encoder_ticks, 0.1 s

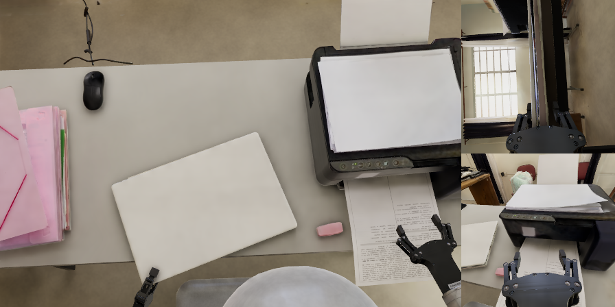R joints -68 9 34 -126 29 -6 35, 246 -325 191, 92 25 -30, 25 -97 -3, 71. L joints 42 17 0 -69 98 -18 68, 181 235 9, 91 -42 0, 0 0 -100, 39. Camera 103 60 1147, 31 -1 -95, -3 -100 0
1277,2150,2433,609,2380,1979,2443,71,2531,2245,2044,1263,3165,1843,2820,39

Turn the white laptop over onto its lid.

1277,2150,2433,609,2380,1979,2443,71,2531,2245,2044,1263,3164,1843,2821,0
